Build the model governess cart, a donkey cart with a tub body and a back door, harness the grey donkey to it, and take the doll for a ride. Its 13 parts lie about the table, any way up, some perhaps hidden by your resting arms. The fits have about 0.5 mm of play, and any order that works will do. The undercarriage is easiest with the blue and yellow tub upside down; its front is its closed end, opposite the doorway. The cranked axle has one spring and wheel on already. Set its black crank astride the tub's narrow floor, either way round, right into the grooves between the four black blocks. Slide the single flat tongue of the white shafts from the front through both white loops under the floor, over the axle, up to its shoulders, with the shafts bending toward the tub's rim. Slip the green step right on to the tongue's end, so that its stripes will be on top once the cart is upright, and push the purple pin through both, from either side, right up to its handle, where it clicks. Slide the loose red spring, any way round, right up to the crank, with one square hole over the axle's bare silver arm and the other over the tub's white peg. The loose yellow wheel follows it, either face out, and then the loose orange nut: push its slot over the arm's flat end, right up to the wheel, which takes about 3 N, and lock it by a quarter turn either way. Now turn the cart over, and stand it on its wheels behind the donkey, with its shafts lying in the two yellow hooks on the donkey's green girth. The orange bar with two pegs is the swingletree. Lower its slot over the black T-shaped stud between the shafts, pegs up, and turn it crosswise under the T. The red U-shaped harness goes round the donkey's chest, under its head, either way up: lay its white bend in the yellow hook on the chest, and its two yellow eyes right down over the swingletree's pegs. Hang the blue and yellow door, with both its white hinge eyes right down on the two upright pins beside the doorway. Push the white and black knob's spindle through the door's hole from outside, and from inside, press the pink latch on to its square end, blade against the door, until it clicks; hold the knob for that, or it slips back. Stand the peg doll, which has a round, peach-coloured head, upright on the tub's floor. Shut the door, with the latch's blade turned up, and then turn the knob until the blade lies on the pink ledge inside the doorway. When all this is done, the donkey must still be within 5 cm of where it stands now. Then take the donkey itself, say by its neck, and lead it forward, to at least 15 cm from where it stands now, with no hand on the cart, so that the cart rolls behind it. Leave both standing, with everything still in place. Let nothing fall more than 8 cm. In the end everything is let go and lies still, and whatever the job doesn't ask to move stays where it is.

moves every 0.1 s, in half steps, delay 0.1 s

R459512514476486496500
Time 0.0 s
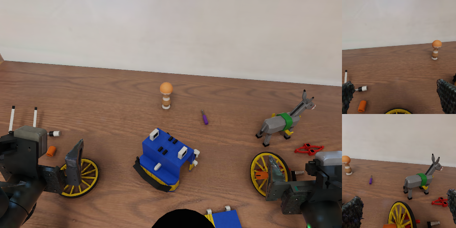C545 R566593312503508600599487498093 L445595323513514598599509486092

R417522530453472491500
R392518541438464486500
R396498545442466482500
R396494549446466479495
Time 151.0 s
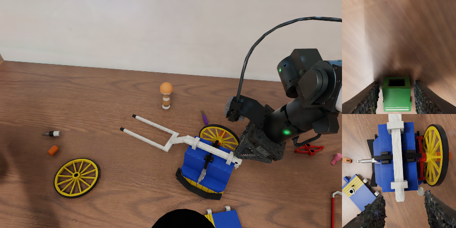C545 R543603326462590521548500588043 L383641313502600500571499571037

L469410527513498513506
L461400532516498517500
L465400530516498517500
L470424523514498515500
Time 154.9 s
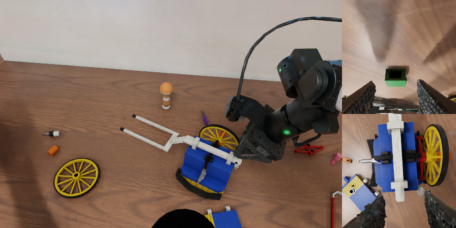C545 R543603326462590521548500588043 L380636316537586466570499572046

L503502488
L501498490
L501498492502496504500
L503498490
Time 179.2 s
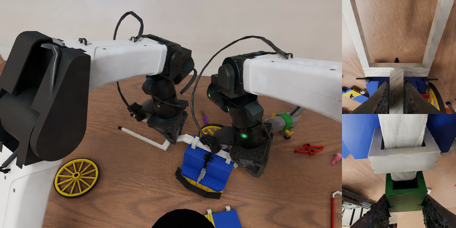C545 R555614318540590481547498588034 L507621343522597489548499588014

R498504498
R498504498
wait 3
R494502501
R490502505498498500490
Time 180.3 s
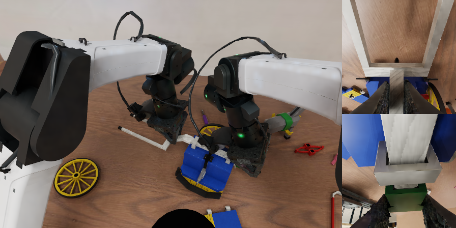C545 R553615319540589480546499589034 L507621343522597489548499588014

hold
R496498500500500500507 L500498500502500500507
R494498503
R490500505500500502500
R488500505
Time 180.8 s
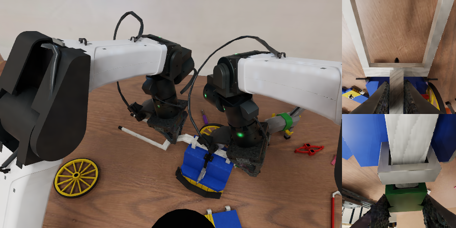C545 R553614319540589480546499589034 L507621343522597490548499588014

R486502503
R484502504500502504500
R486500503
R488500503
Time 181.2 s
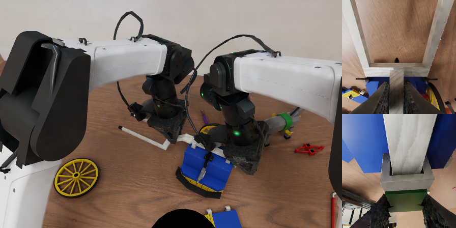C545 R551614320540590480546499589034 L507621344522597490548498588014

R488500503
R488500503
R488500503 L503500494498500498500
R488500505 L509500491496502498500
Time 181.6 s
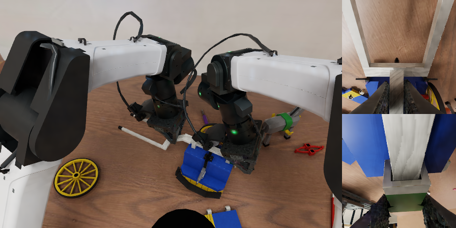C545 R550614321539590480547499588034 L507621343522597490547498588014

R488500505 L509500491
R486502505 L513498491496502496500
R484502506503500506500 L515498488495502494500
R482502506505500508500 L519498486493504495500
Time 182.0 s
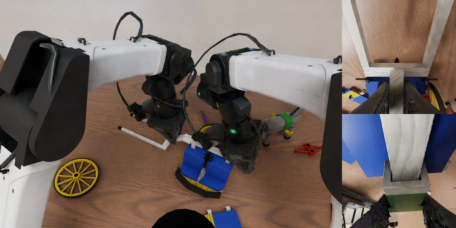C545 R550614321540589479547500588034 L507621343522597490547498588014

R480502506505498508500 L520498484493504493500
R479502506503498508500 L524498481493504493500
R478502504503500508500 L526498479491504491500
R479502506503498510500 L526498479491504491500
R480502506503500510500 L526498479491504493500
R480502506503500508500 L524498481491504493500
R482502506503498508500 L524498481493504491500
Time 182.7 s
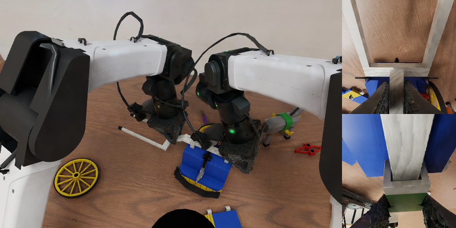C545 R549614321539590479547500588034 L507621343522597490547498588014

R482502506503498508500 L524498483493504491500
R484502504503498508500 L524498481491504491500
R484502504503498508500 L524498481493504493500
R484500504503498506500 L524498483493504491500
R486500503503500506500 L525498485493504491500
R486500503503500506500 L522498484493504493500
R494500501502500504490 L515498490495502494490
R502500500500500502490 L508498497498500496490
R502500500500500502514 L502500502500498498490
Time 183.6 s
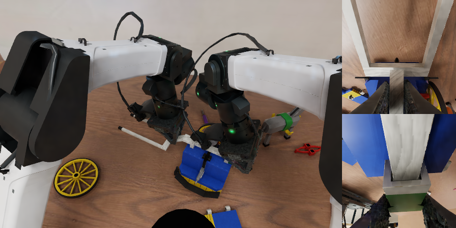C545 R549614321539590479547500588034 L507621343522597490547498588014

R502500500502500502513 L496500504500498500490
R504500498500500500508 L494500503500498500519
R516496496 L492500505500498500519
R520494496499500492500 L492500505500498502513
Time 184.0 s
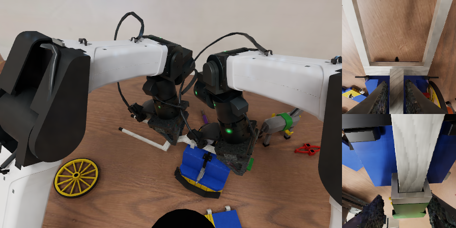C545 R546615321535592480548501588046 L508621343523597489547499588025

R522494498499500492500 L491502507
R512482501499498492500 L487490509
R504470502499498492500 L483478510
R495446513512498497492 L476444519
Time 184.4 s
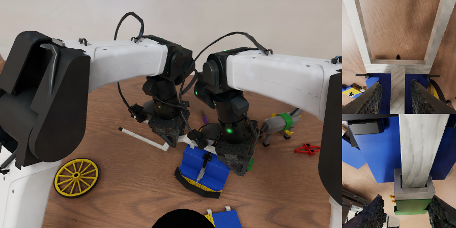C545 R547614321536591479547502588046 L508621342523597488547500588031

R489428515520498500492 L471412527508500501500
R491434533535512507493 L443404552512490499500
R493438555548526513500 L407414576512478499500
R498458560546532514500 L378428591510468501500
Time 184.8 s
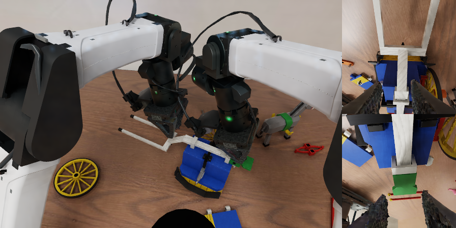C545 R544606324533594487548495588036 L504609343522597487544502590031

R500474556535534513500 L372436591508466501500
R499484552530538515500 L414462563506478503500
R496486559532540519500 L454492539504492504500
R494490565532542521500 L478518518
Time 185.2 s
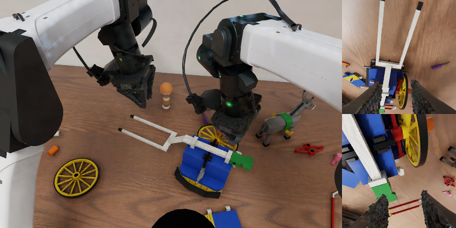C545 R543602333526596501559483579036 L488596354526597496527497596031

R492494565530544523500 L485522514499502506500
R493496567529544525500 L485522512499502506500
R493500567525544526500 L485522512497502506500
R493504567523544528500 L487522509497502506500
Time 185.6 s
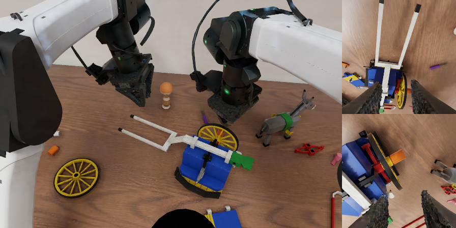C545 R540600346515597518576477560036 L487596355526597496527496596031

R491508569523542528500 L491518509
R491508567523542530500 L489508507
R493506567521540530500 L491500507
R494512561517538530500 L492498505
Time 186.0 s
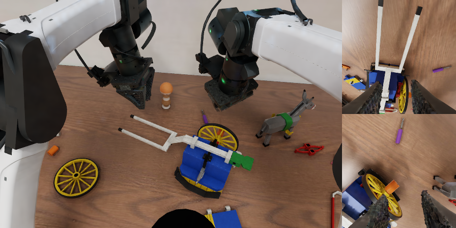C545 R538599358506595532589481541036 L487599356524597494529498596031

R496518559515536529500 L494500505
R497526553513532527500
R498532544510530523500
R501550534506526521500
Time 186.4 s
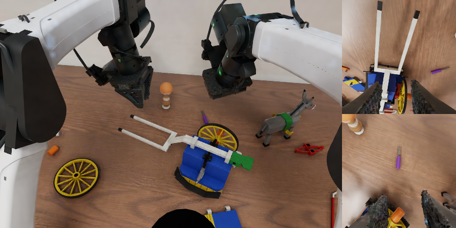C545 R536599369498589545596490526036 L486599356524597495528498596031

R505570526502524518500
R509590513497520514500
R511600505495518511500
R514608497491514507500
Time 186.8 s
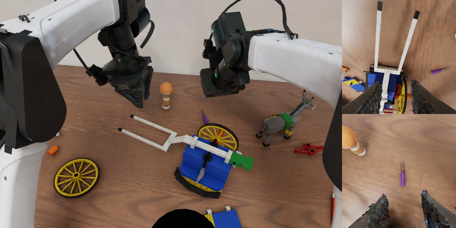C545 R534605375493585553599497517036 L486599356524597495528498596031

R515612490488510503500
R515614488488508501500
R517614486490506501500
R517584486490506499500
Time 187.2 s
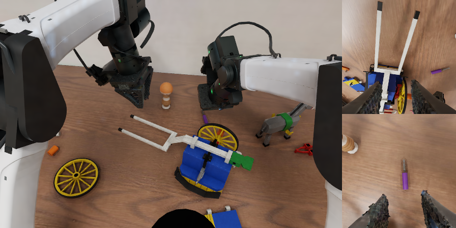C545 R534616376493585553599499514036 L486599356524597495528498596031

R516558482490506499500
R515532488492506501500
R515526488494506501500
R515526488494506501500
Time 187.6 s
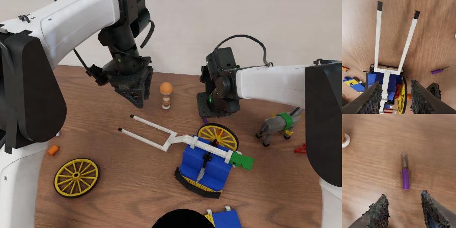C545 R534624375493585552599499514036 L486599356524597495528498596031

R515526488494506501500
R513522491494506501500
R508514495
R504510498
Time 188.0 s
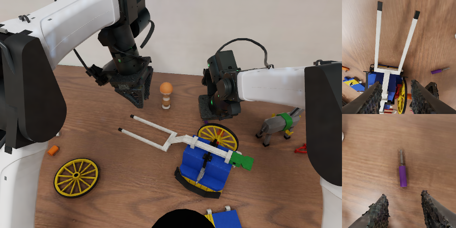C545 R536626374494586550599500512036 L486599356524597495528498596031

R502508498
R502504498
hold
hold
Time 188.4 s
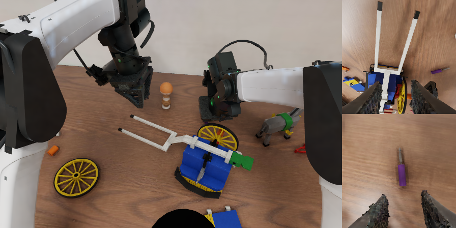C545 R536627374494587549599500511036 L486599356524597495528498596031

hold
R497518512500498500500
R496534524500496498500
R496530524
R495518531
R490498541508494501500
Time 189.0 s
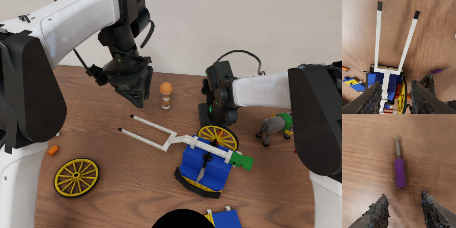C545 R537635374495589545599500511036 L486599356524597495528498596031

R490490545510494503500
R492494537508494501500
R491494533508496501500
R489492533508496501500
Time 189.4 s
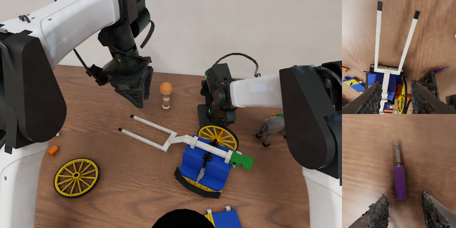C545 R536639377495589545599500512036 L486599356524597495528498596031

R489490533508496501500
R491484531510496501500
R491486531510496501500
R493492529508496499500
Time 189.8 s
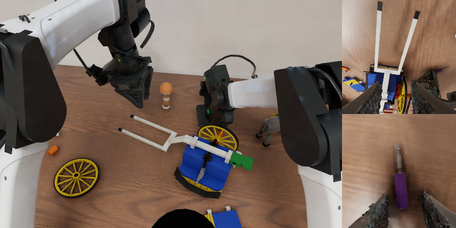C545 R536640378494589546599500512036 L486599356524597495528498596031

R493492527506496499500
R494494523506496499500
R496494519
R496494517
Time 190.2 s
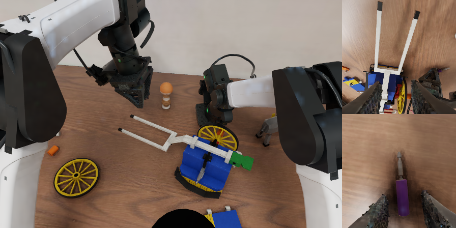C545 R536640380494588547599500512036 L486599356524597495528498596031

R495494515
R495494515
R497494510502498500473
R497494508502498500473
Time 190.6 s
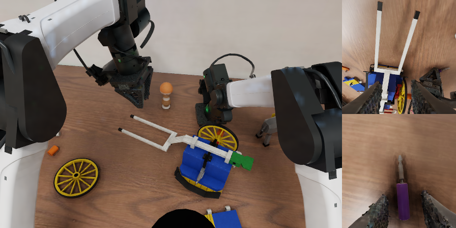C545 R535640381494587548599500513028 L486599356524597495528498596031

R496496504502498500488
R496496502
R496496500
R498496500
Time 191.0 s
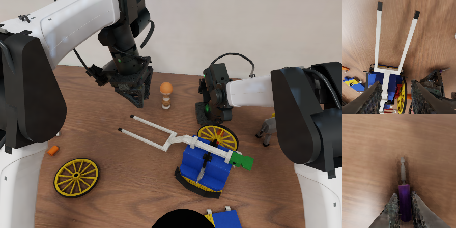C545 R535640382494587549599499513011 L486599356524597495528498596031

R498496500500500502505
R498496500
R498496500
R498496502
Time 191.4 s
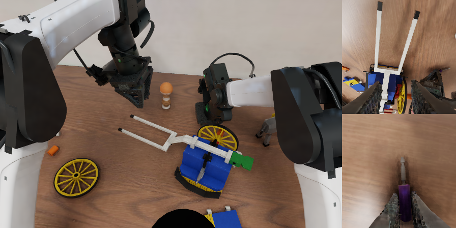C545 R535640382493587548599500514011 L486599356524597495528498596031

hold
hold
hold
hold
